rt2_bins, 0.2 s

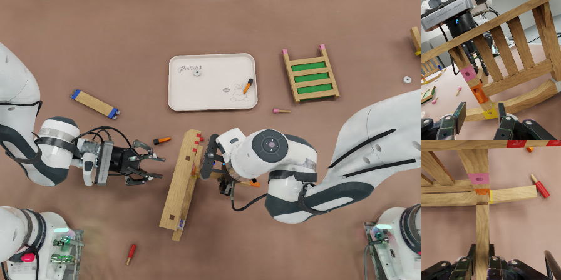R 158 -11 80, 7 25 -97, 97 -24 1, 16. L 183 175 88, -16 -97 -19, -88 23 -42, 42. Camera -82 7 1034, 35 2 -94, -1 -100 -2

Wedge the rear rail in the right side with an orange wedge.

0 128 128 128 128 128 128 255 129 128 129 127 129 130 126
